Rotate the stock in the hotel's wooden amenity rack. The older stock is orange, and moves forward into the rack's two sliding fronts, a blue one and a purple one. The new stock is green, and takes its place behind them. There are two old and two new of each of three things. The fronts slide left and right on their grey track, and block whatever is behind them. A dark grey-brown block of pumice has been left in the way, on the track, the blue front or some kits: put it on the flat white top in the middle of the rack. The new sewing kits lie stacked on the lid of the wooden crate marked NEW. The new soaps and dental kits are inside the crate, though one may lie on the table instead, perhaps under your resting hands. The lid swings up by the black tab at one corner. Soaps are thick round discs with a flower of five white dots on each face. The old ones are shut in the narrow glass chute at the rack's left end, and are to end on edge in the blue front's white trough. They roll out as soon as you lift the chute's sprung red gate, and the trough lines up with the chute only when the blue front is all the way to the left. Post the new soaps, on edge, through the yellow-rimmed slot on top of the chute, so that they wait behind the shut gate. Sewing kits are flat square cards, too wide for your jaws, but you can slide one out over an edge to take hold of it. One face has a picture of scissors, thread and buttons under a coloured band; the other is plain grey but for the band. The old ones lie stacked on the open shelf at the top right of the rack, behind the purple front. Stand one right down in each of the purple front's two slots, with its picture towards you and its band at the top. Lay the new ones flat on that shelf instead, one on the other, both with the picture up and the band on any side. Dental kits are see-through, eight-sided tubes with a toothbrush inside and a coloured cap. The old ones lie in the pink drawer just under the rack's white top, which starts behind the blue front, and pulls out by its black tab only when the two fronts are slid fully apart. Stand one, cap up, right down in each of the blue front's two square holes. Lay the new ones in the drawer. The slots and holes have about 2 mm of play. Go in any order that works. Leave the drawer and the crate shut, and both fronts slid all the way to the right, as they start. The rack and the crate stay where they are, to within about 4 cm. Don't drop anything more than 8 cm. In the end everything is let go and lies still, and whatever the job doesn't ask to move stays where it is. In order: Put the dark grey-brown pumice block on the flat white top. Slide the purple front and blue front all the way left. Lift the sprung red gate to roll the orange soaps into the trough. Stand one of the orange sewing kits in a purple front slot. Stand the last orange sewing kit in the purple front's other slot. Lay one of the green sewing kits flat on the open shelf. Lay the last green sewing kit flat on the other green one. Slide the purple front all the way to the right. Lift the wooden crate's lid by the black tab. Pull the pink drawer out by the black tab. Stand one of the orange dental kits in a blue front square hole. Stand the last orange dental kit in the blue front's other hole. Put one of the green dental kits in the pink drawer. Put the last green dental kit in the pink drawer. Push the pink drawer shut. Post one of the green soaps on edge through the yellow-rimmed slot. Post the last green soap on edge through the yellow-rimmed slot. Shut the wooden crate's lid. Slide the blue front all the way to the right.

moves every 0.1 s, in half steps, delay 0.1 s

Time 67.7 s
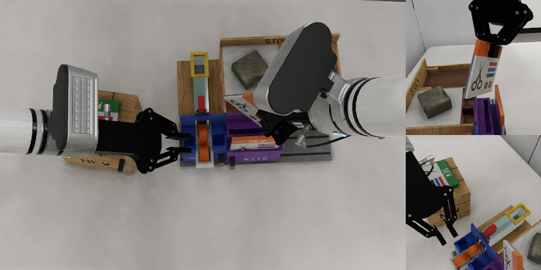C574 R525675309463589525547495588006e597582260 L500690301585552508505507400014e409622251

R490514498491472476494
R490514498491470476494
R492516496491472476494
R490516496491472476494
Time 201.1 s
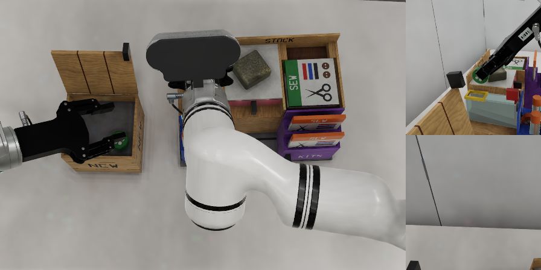C574 R502684332492571570600502509014e561619266 L473689309583542538539507408041e404636227

R500520506
R496518502
R498516504502500498490
R502516504
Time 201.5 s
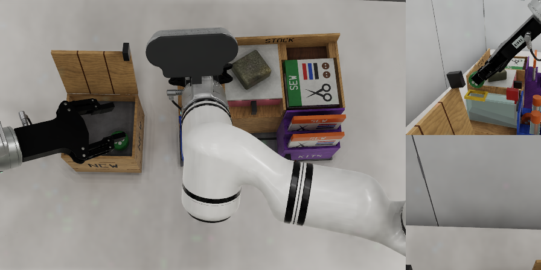C574 R503687334494571570600501508014e559620266 L473689309582542538539507408041e404636227

R498516502
R500514504
R500512502
R500508500
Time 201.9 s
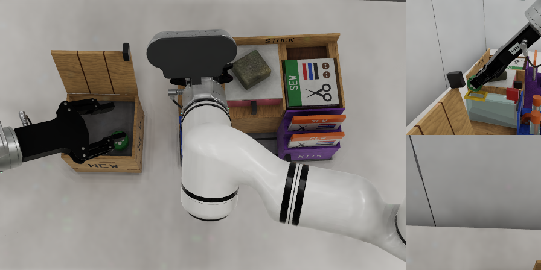C574 R503689335494571570600501507014e558621265 L473689309582542538539507408041e404636227

R500506498e496492502
R500504498e496492502
hold
hold
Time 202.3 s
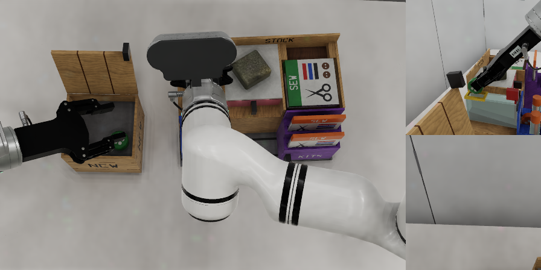C574 R503690335494571570600501508014e558621266 L473689309582542538539507408041e404636227

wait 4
R502502500
R502506500
R502510500
R500512500
R496516496
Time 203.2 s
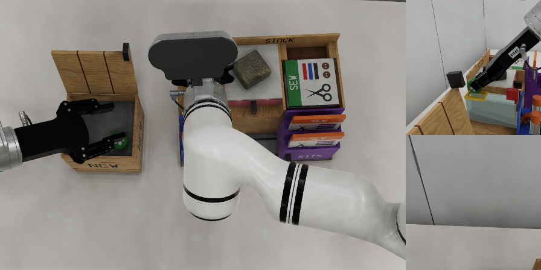C574 R503691336494571571600500508014e558621266 L473689309582542538539507408041e404636227

R496512496
R498512496e492492502
R500514498e492492502
R500506500
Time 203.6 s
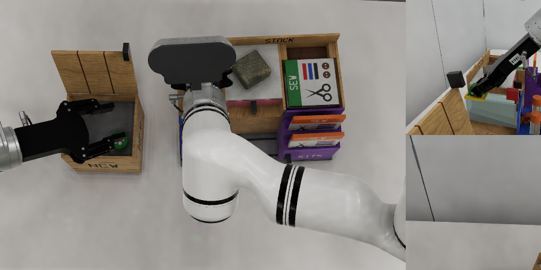C574 R503693335494571570600500508014e558621265 L473689309582542538539507408041e404636227

hold
hold
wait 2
R500500500500502500514 L494502498495508514495
R500500500500502500510 L488504497491516528495
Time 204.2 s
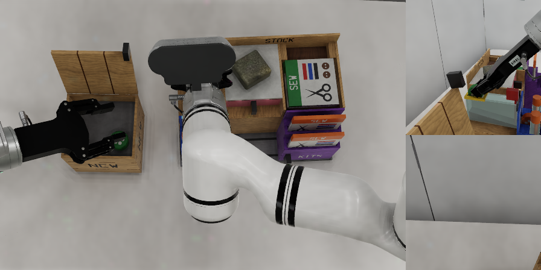C574 R503694335494571570600500508014e557621266 L473690308582543537538506408041e404635228

R500500500500500500508 L480498503494518536500
L478502501494518538500
R499484488 L482500503495516532500
R501472480 L486498505497512524500
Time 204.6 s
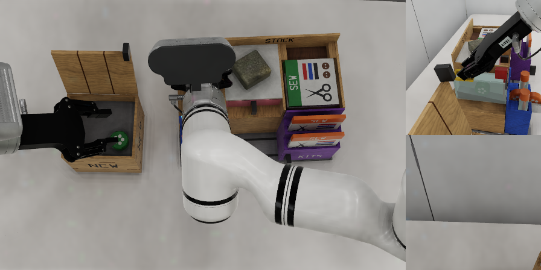C574 R503693335494571570600500508023e557621266 L470691307573563524526506404037e400625236

R505470482 L490500500499510518500
R505474488 L492500500499508516500
R504482492e500482508 L494500500499506512500
R502490498e498484506 L490500500497510520500
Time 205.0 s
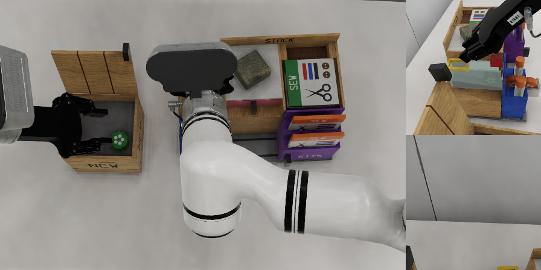C574 R503688331494571570600501508023e559619267 L469691307566573518519507402037e401618242

R502496502 L486502497491516530500
L492494504497512520500e518480535
L490496506497510520500e519484531
L486508495493514528500
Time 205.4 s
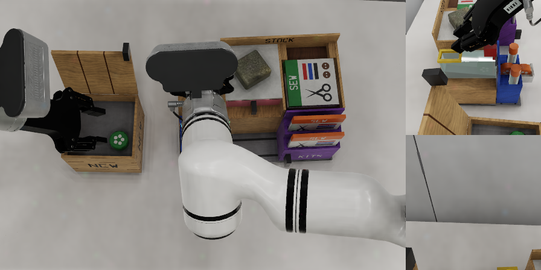C574 R503688331494571570600500508023e559617267 L466692307555583510511505401037e404613249

L494498502497512522500
L492496504497512522500
L482502499493514528500
L494498502495512520500
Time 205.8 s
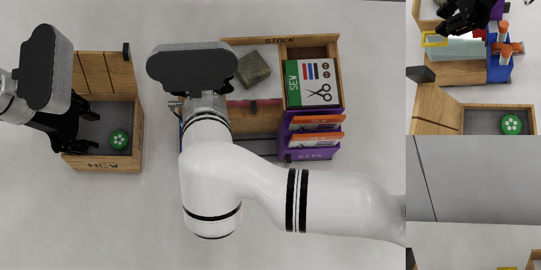C574 R503688331494571570600500508023e559617267 L464693306540592502501501400037e408609256

L500498504498504508500
hold
hold
hold
